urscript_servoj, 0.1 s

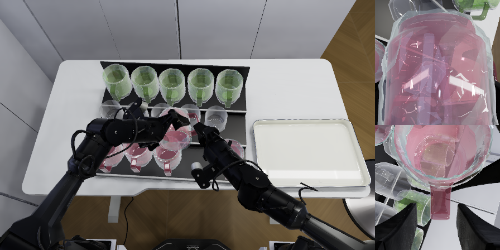R joints 54 72 -55 -61 21 -30, 291 -23 262, 79 49 -37, 24 32 92, 38. L joints -24 81 -75 -33 52 -37, 313 51 233, 37 -59 -71, 27 -67 69, 85. Camera -7 -7 881, 46 3 -89, 2 -100 -2
servoj([0.9451, 1.2626, -0.9663, -1.0635, 0.3719, -0.5246]) # right
rq_move(157) # right
servoj([-0.4132, 1.4128, -1.3124, -0.5692, 0.9145, -0.6410]) # left
rq_move(38) # left

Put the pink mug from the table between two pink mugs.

servoj([0.9350, 1.2968, -0.9859, -1.1063, 0.3557, -0.4782]) # right
rq_move(155) # right
rq_move(142) # left
